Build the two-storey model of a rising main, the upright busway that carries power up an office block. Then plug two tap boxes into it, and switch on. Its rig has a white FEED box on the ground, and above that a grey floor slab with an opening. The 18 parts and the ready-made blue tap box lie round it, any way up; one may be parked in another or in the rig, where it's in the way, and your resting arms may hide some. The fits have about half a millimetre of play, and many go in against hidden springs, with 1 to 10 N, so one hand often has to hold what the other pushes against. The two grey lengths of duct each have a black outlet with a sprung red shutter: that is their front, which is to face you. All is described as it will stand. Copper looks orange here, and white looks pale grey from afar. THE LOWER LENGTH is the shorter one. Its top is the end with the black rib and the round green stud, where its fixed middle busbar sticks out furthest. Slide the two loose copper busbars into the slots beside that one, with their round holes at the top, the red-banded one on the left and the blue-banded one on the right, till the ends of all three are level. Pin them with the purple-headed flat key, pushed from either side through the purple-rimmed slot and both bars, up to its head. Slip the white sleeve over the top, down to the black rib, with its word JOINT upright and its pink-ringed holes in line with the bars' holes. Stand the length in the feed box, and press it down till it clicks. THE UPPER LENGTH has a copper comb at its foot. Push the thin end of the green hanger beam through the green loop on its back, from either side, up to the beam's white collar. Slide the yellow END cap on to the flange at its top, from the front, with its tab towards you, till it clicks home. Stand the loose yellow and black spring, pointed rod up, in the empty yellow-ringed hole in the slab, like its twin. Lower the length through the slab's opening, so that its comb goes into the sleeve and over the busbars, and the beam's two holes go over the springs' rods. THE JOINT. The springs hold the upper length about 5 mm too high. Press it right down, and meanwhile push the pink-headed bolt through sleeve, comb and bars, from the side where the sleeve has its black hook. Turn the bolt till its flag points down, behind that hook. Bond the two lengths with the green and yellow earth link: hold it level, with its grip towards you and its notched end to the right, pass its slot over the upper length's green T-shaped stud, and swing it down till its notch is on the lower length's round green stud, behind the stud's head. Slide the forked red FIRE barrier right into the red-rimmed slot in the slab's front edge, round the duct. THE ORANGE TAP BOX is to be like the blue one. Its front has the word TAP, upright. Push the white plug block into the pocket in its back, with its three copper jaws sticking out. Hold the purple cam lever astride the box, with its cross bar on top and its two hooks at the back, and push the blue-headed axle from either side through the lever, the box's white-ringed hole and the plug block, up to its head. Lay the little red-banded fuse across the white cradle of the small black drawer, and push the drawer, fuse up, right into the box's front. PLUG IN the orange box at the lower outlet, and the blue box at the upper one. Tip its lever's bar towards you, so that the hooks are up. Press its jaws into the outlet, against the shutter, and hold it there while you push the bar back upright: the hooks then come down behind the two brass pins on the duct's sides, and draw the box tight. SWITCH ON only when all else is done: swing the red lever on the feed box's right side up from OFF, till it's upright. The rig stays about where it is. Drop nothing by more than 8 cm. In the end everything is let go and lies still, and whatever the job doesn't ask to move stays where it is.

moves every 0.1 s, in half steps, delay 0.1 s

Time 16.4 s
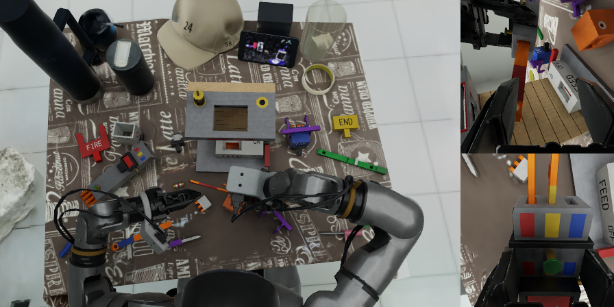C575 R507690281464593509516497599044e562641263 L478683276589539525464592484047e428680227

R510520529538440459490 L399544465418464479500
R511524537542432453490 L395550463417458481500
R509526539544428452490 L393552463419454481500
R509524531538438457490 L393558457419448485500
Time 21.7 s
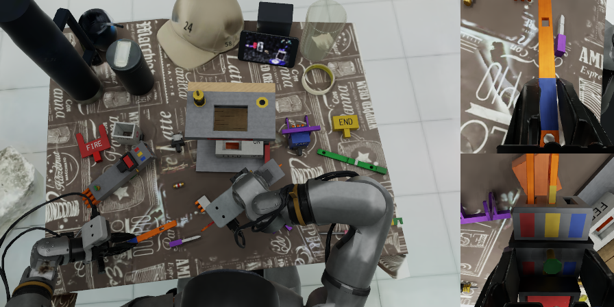C575 R507690284504598522440485578044e545627267 L443706255580557518539473412014e419650216

R498500496 L563464516449492463490
R498500496 L554478503449492467490
L552484501446494469490
L558480505445496467490
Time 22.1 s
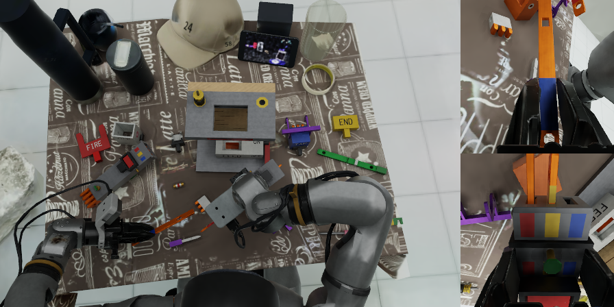C575 R507690283504598521440485578044e545627267 L456698260592538505530437428014e419651223

L568480506435496462490
L576478509427496460490
L565480512431496462490
L551484512440498469490
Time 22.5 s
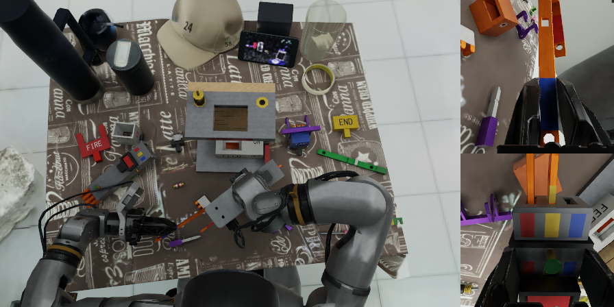C575 R507690283503598521440485578044e545627267 L469694262599514496511410457014e420662228

L529490511462498481490
L515490509479498488490
L503492506494498495490
L501492508
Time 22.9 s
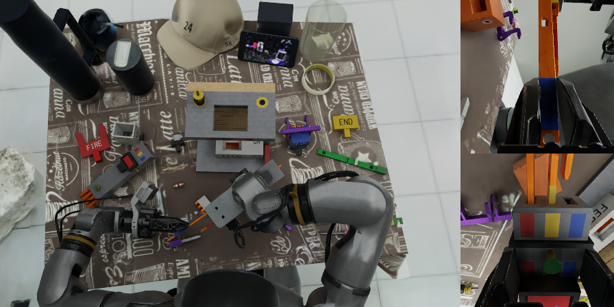C575 R507690283503598521440485578044e545627267 L475694263600502495501402481014e422668232

L501492508
L501490508
L501490506
L501492506
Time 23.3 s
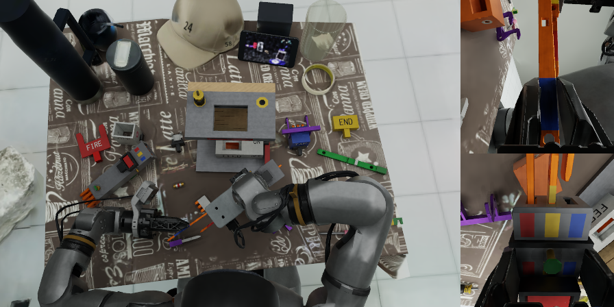C575 R507690283503598521440485578044e545627267 L475693263600501495500402481014e422668232

L499494506
L500496504
hold
hold
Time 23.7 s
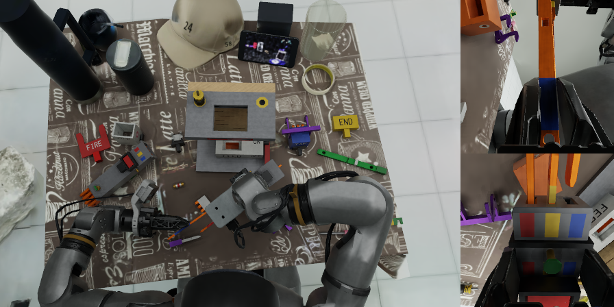C575 R507690283503598521440485578044e545627267 L475693264600501495500402480014e422668232

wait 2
L504496500502498500490
L508494501
L508494499
L506496499502498498490
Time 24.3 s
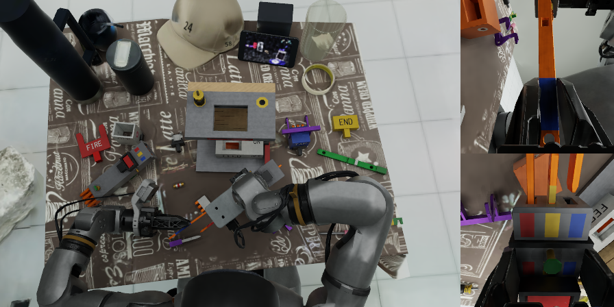C575 R507690283503598521440485578044e545627267 L476692264600501496500402478014e422668232

hold
hold
hold
hold
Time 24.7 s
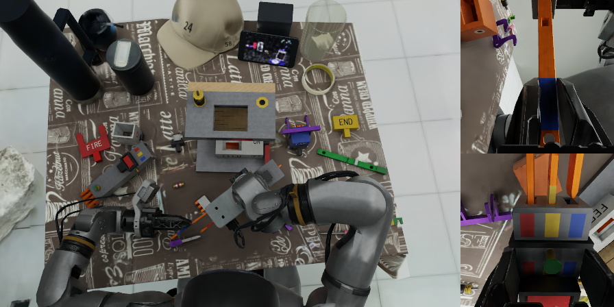C575 R507690283503598521440485578044e545627267 L476691264600501497500403477014e422668231

hold
L502500502
L504500504
L506500505
L506500505
L506500503
L506500503
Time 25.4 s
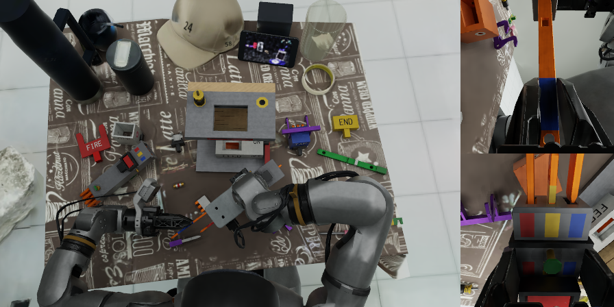C575 R507690283503598521440485578044e545627267 L477691264600501497500403477014e422668232

L508498505
L511498507
L511498507
L511500507
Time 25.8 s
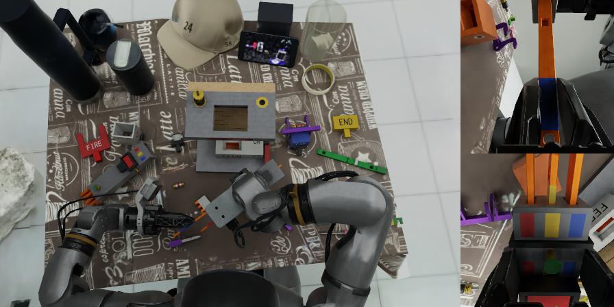C575 R507690284504598521440485579044e545627267 L478691265600501497500403477014e423669232

L511498507
L513498509
L509500507
L509500507
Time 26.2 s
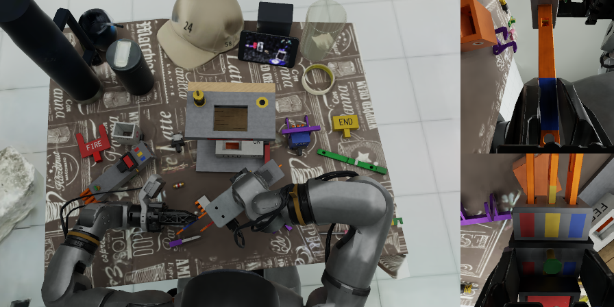C575 R507690284504598521440485579044e545627267 L480691266600501497500403477014e423669233

L511500507
L513498509
L510500505
L510500505
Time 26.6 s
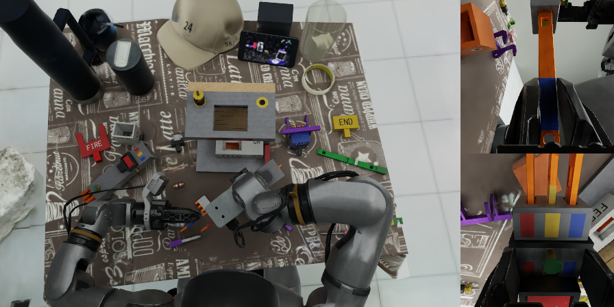C575 R507690284504598521440485579044e545627267 L481691268600501497500403477014e424671234

L511498507
L513498509e510520505
L509500507e510518503
L507500507
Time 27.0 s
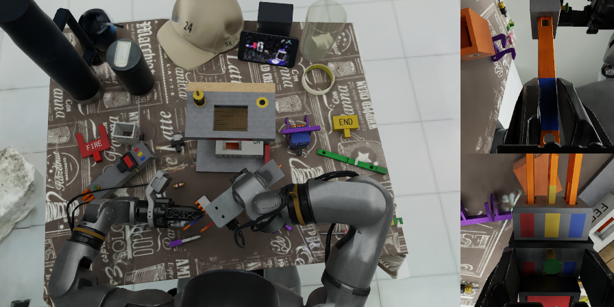C575 R507690283504598521440486579044e545627267 L483690269600500497500403478014e425672235

L509500507
L513498509
L509498507
L509498507
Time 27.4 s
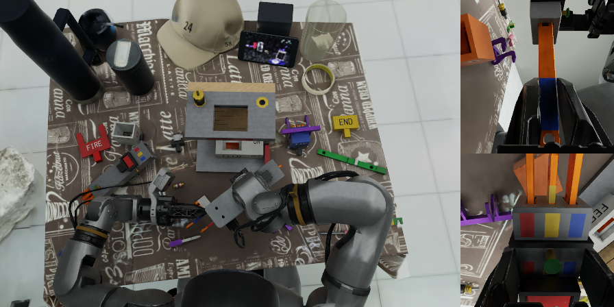C575 R507690283504598521440486579044e545627267 L485690270600501497500403477014e426674236

L511498509
L513498509
L509500507e512518505
L509500507e512520503
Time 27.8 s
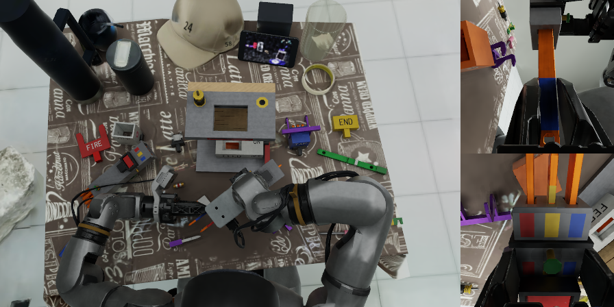C575 R507690283503598521440485579044e545627267 L486690271600501497500403477014e427675237

L509498507
L511498509
L509498507
L506500505
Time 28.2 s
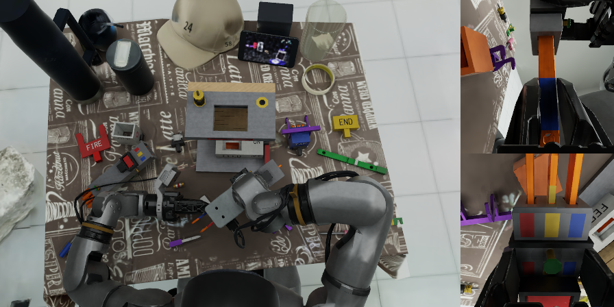C575 R507690283504598521440485579044e545627267 L488689272600501497500403478014e428677238

L504500502
L504500502
L504500502
hold
hold
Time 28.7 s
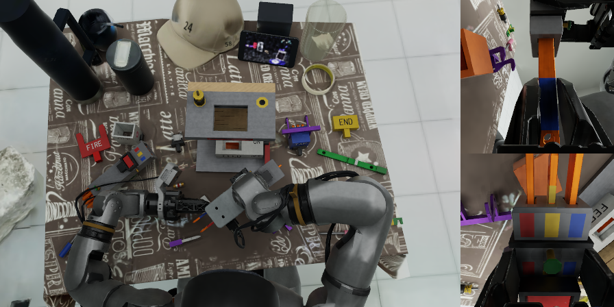C575 R507690283504598521440485579044e545627267 L488689272600501497500403478014e428677238

hold
hold
L500500500502500502514
L500502500502500502509
L500500498502500500506
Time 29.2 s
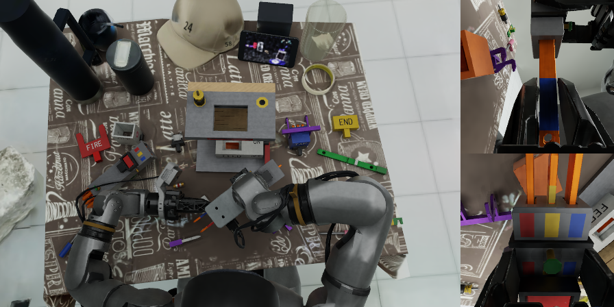C575 R507690283504598521440485579044e545627267 L488690273600501497500403477016e429677239

hold
L484500499
L468500501
L451494510514492499500
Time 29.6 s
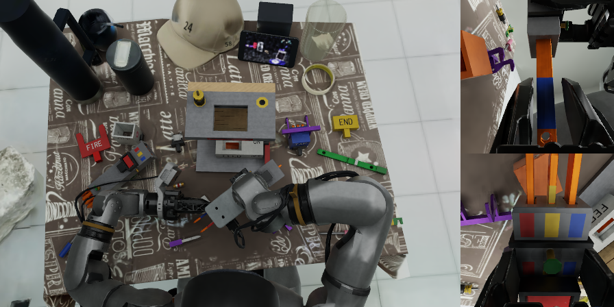C575 R507690283503598521440486579044e545627267 L487689273600500497500403476022e428676238

L442484515530486497500
R494500499499504516490 L441458533549468490500
R490500499497508532490 L442436547562454485500
R478500500495518554490 L449416558564436481500
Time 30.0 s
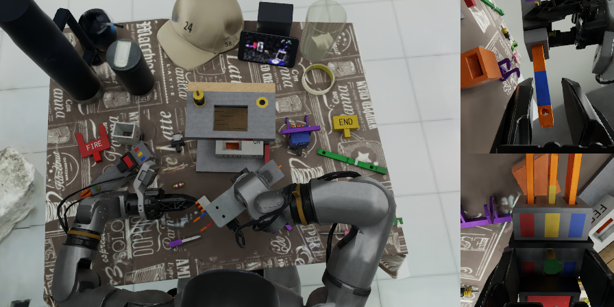C575 R507690283502598520441484579044e546628267 L479687275600498506500407464022e425674234

R466498501496524564490 L452406566562422477500
R456496502500538568490 L462402565554414475500e536564431
R451490504504550569490 L464404563546408474500e561584441
R457488504505554557490 L472420550534410477500
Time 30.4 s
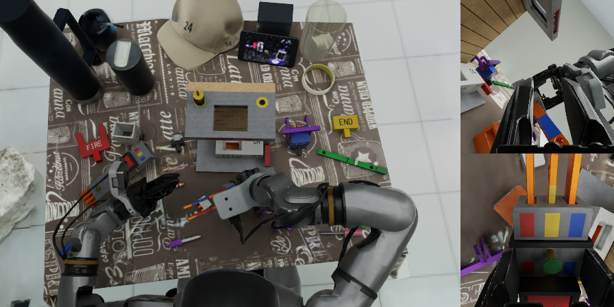C575 R502692284467592521470469590044e558638265 L471673287582474550514424437022e428680221

R467486507506554543490e502574504 L476436540526416478500
R473486508505548531490e483566513 L490462525518432483500
R482488504504544522490 L501482514511446487500
R491486509505538512490 L510498505504470496500
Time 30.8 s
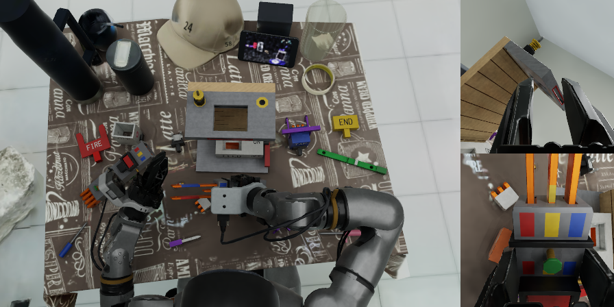C575 R497692284454582536509464593044e559650265 L467662294545454577535430438022e442693215

R494492501501532508490 L510502501502488502500
R496496500499520506490 L510504499
R496498498500510504490 L508504497
R496500498 L508504497
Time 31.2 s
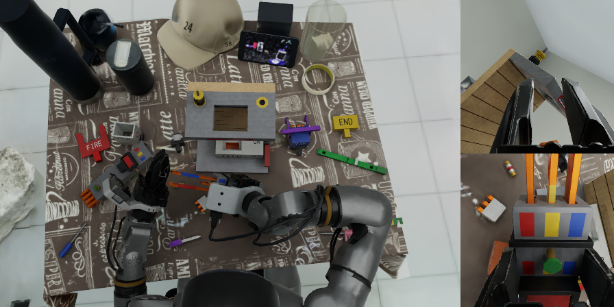C575 R496691285457579544525463590044e556653267 L467662295537452580540430440022e447695214

R496500498 L508504497
R496498498 L506502497
R496498498 L504502498
R496498498
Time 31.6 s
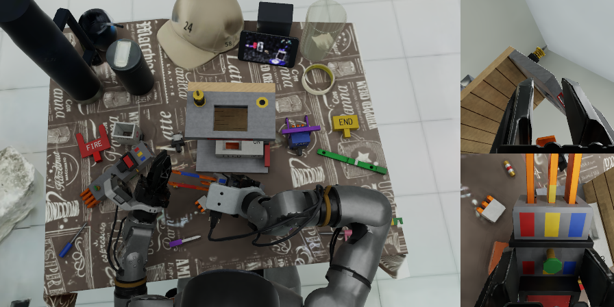C575 R496691285458579545527463589044e556653267 L467662294537453580540431440022e447695213

hold
hold
hold
hold
L500500500500500500478
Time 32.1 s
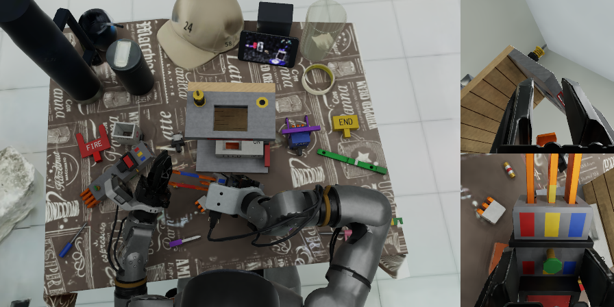C575 R496691285457578545527463589044e556653267 L468662294538453580540431440022e447695213

L500500500500500500478
L508506499500500498491
L518512498
L524516498
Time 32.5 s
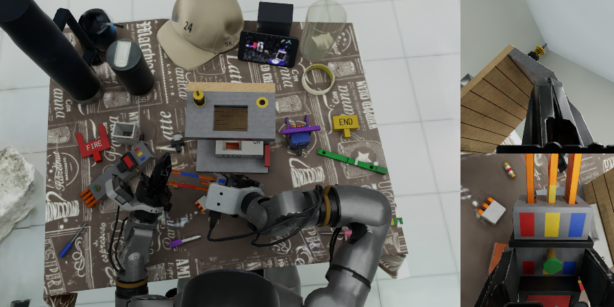C575 R496691285457578545527463589044e556653267 L468663294537453580540430440000e448696213

L526518498
L528518498
L528518496
Re504488500 L528518496
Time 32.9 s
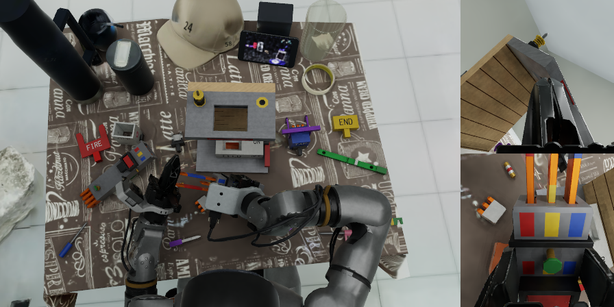C575 R496691285458579545527464589044e556653267 L472665294536452580540430440000e452697212

Re504486500 L530520497
L530518499
L530518499
L530518497
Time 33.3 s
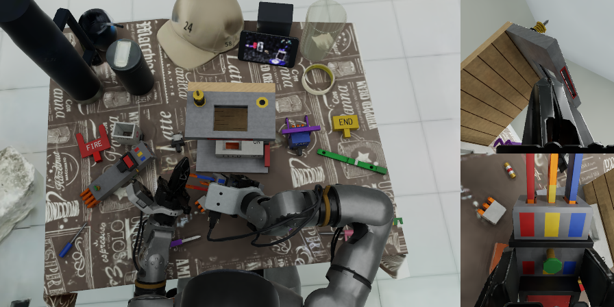C575 R496691285457579545527464589044e556652267 L477668293536452580540430440000e456698212

L530518497
R500500502 L530518497
L528516496
R498498504 L524514496
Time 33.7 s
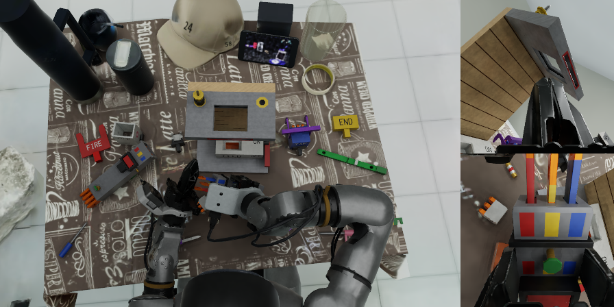C575 R496691285457579544527464589044e556652267 L481671293536453580541431441000e459698211

R498496504502502502490 L518508496
R498496504 L514504497498504498500
R496496504 L512504497
R498496502 L510504497
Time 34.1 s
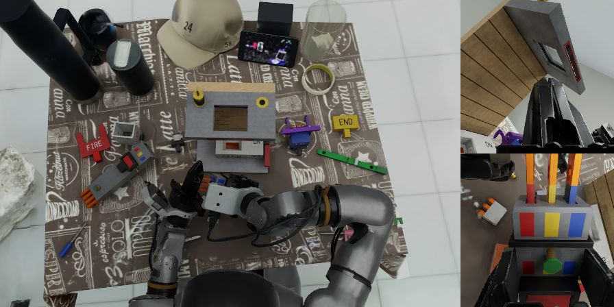C575 R495691285457578545527464589044e556651267 L482673293537453580541431441000e460698211

R498496502e502490500 L510504497
R498498500 L510500499
R500500500 L508500499
R502504498498500500490 L506498501500502498500
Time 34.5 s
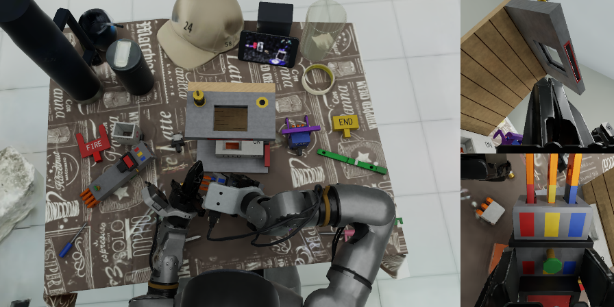C575 R496691285458578545528464589044e557650267 L482673293536453580541431441000e460698210

R504506498 L502494500
R502502498 L504496500
R500500500 L508498499
L506498499
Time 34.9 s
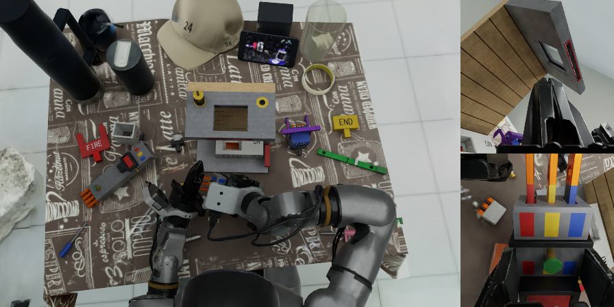C575 R496691285457579545528464589044e557651267 L483673293537453580541430441000e460698210

L506498499
L506498499
L506498499
L506498499
L506498499
L506500499
L504500500
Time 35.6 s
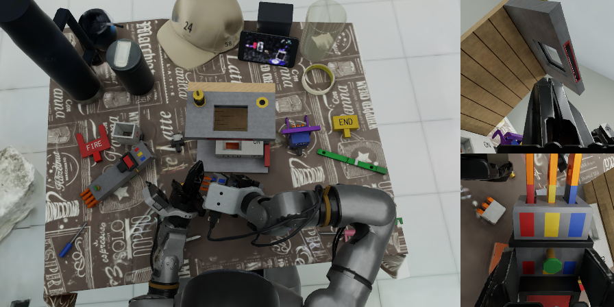C575 R496691285458579545527464589044e557650267 L483673293536453580540430441000e460698211

hold
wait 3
L486496499499500506540
L472490498499498510540
L451502484501496532537
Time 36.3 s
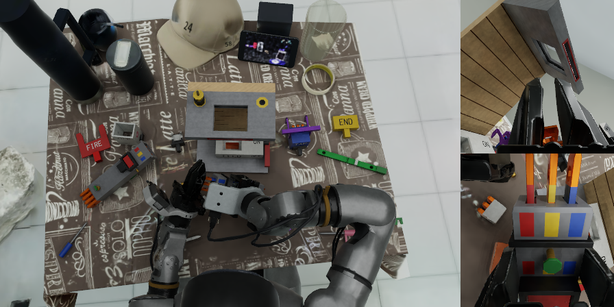C575 R496691285457579545527464589044e557650267 L483673293538454580541431440020e459698210

L432514472504492549518
R502502498502488496490 L428542450506500575506
R500500496505476494490 L427558433508506589500
R500496500513464491490 L433574422508518597500
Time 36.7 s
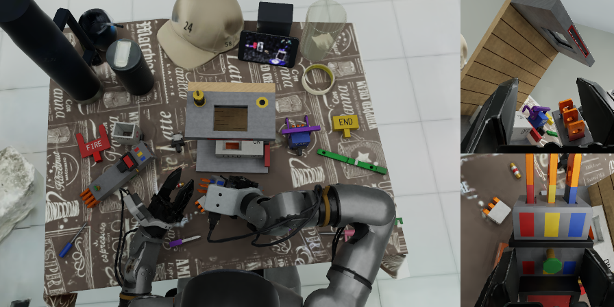C575 R495691284456579542523465591044e557650267 L474679286554470579560448439047e447692204

R500494496515456489490 L435580416506528597500
R497492492517444487490 L441584413502540597500
R495492490519434486490 L444586409498546594500e466448481
R490490481522420482490 L446586411492552590500e468454493
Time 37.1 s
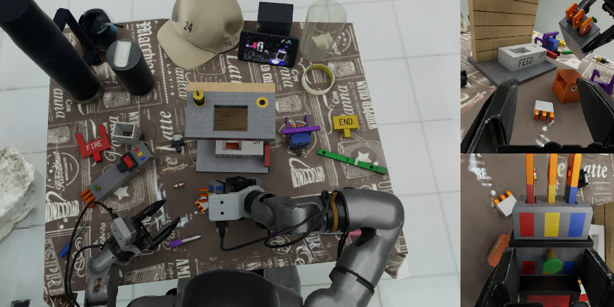C575 R495690282450580533495459591044e559648265 L465695269577508563564485424047e436680197

R488492473522410480490 L447584413487556585500
R491494469522406478490 L454568430484554573500
R493498469522404478490 L463552445485548559500
R496498476522408478490 L474526472491526535500
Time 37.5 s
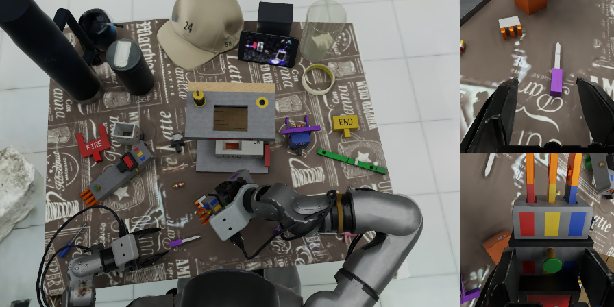C575 R492687277445582514445452568044e562641263 L458709254580551531535501407047e431672197

R498498478522410478490 L485510491499510516500
R501500484518424479490e481510514 L490498501e490482503
R503500490514438483490e481514514 L492496503e490480505
R502498500511464491490 L492494505
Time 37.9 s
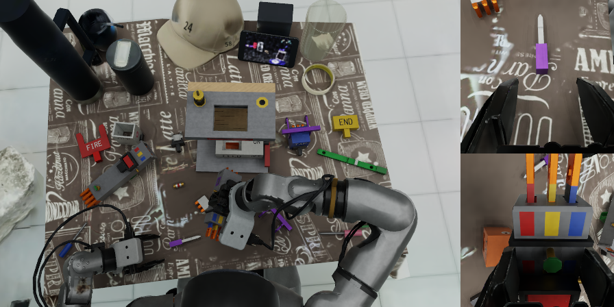C575 R491687273452588498416454529044e559639265 L457712251577560521526501403047e428670198

R502496504508482497490 L493492507
R502498504504494498490 L491494507
R500496504 L494496505
R500496504 L496498502
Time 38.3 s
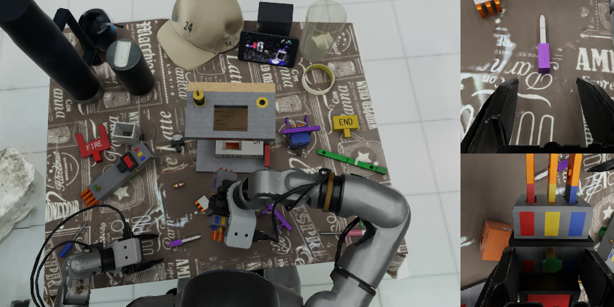C575 R491687272456590493410457512044e558641266 L456711252577560523527502404047e428669199

R500498504
R500498504
R500498504
hold
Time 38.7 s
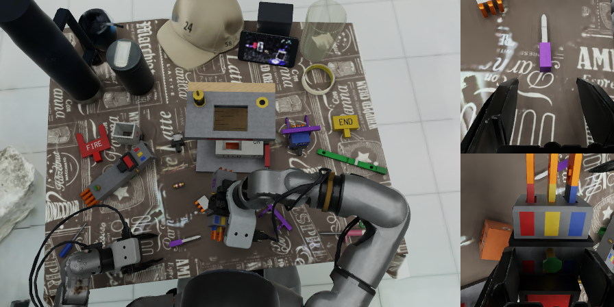C575 R491687272456590493410457512044e558641266 L456711252576560523527503404047e428668199

hold
hold
hold
L514510503498500500479
L524518506500500500479
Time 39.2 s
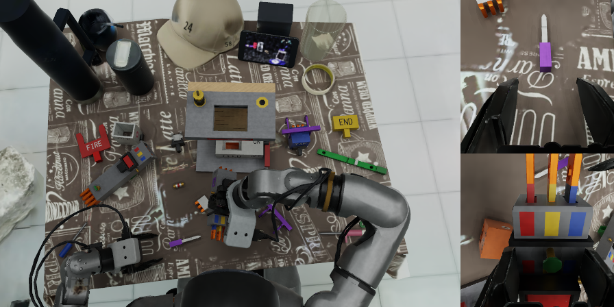C575 R491687272456590494411457512044e558641266 L456711252576560523527503404043e428668199

L530524505498500500488
L522520502
L518518500
L516516501
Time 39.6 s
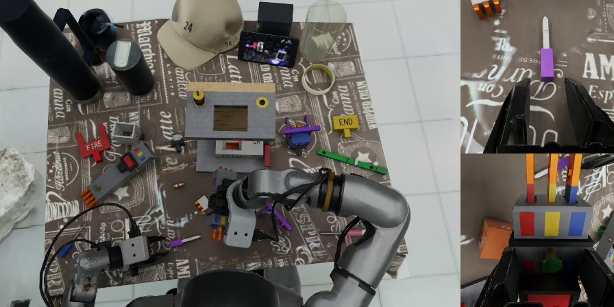C575 R491687272456590494411457512044e558641266 L460714253576560524528502404027e428670199

L516514501
L516512501
L516512499
L512510499
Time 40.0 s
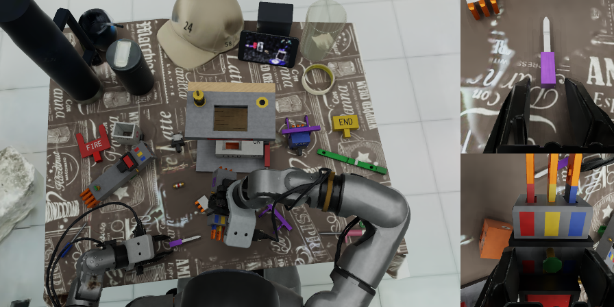C575 R491687272456590494411457512044e558641266 L461716254576560524528502404027e428671200

L510510499
L512510501
L510508501
L506506499
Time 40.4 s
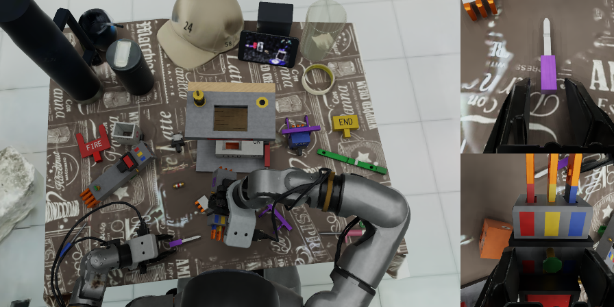C575 R491687272456590494411457512044e558641266 L463717254576560524528502404027e429672201

L504504496500502500473
L504502498500502500473
L504502498500500500487
L504504498498500500489
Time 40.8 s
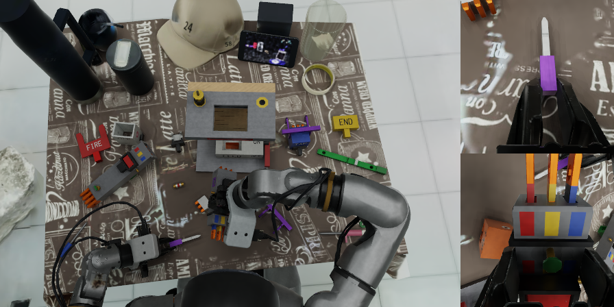C575 R491687272456590494411457512044e558641266 L463717254576560523528502404012e429673201

L502502498498500500489
L502502498498500500489
hold
hold
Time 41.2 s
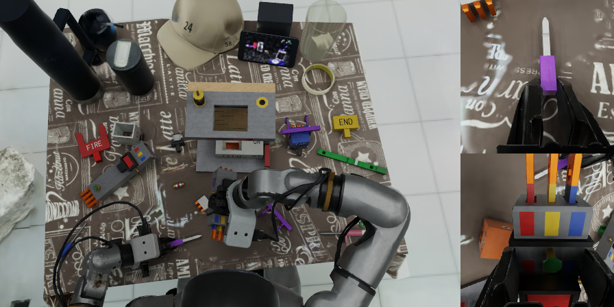C575 R491687272456590494411457512044e558641266 L464717254576560523528502404012e429673201

hold
hold
R498506498492496497490 L500480500
R498510496487490493490 L498460500
R495516494483488490490 L496442518518506506490
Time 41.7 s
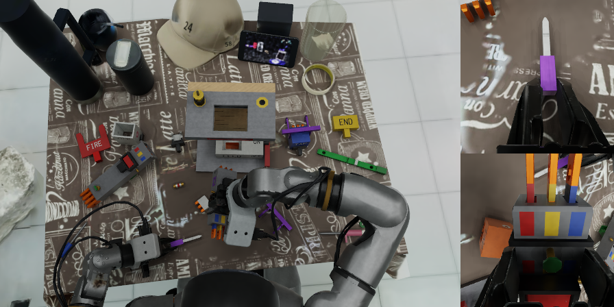C575 R491687273457590493410458511044e557641266 L464716254576561523528501404012e428672201

R497520488479486488490 L497434534535510511490
R499514490485490491490 L497430556555518517490
R501508492488494495490 L496426570568522522490
R501506492492498497490 L497424580580528527490
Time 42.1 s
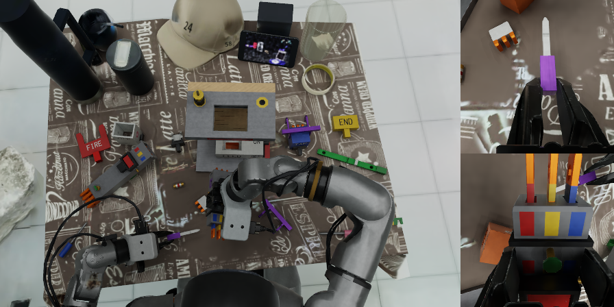C575 R490689272463591483407464509044e553643268 L464707258574561528523517404012e427669200

R499504490494498499490 L499422584586532530490
R499504490 L505424581588536532490
R499502490 L505428577586536532490
R499502492 L512438565582540531490
